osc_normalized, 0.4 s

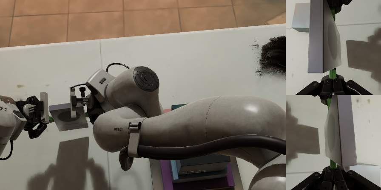R 541 179 128, 13 51 -85, 98 5 18, 0. L 535 297 129, 19 -49 -85, -98 -6 -18, 1. Camera 127 47 1104, 43 -4 -90, -9 -100 0

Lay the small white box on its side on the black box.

[-0.004, -0.010, 0.417, 0.004, 0.017, 0.002, 1.00, -0.003, -0.007, 0.417, 0.000, 0.000, 0.000, 1.00]
